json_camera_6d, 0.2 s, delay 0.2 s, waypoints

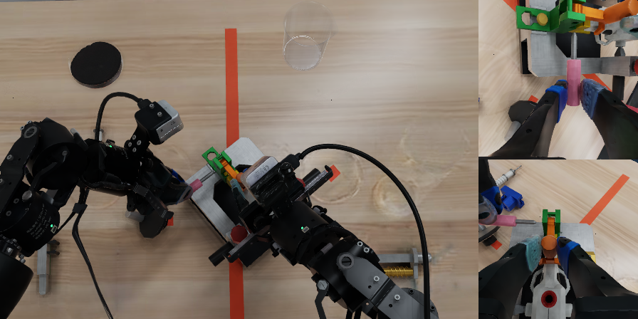R 2 25 718, -56 -48 67, 76 -62 19, 14. L -73 40 731, 65 24 72, 55 50 -66, 11. Camera 816, 0 -30 -95
{"right": {"position": [0.002, 0.025, 0.718], "rotation": [-0.330, -0.617, -0.714, 0.759, -0.623, 0.189], "gripper": 0.014}, "left": {"position": [-0.073, 0.040, 0.731], "rotation": [0.520, -0.831, -0.197, 0.555, 0.504, -0.662], "gripper": 0.011}}

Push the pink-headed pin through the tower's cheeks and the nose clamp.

{"right": {"position": [0.002, 0.025, 0.718], "rotation": [-0.329, -0.618, -0.714, 0.759, -0.623, 0.190], "gripper": 0.000}, "left": {"position": [-0.072, 0.041, 0.733], "rotation": [0.469, -0.852, -0.232, 0.571, 0.493, -0.657], "gripper": 0.000}}
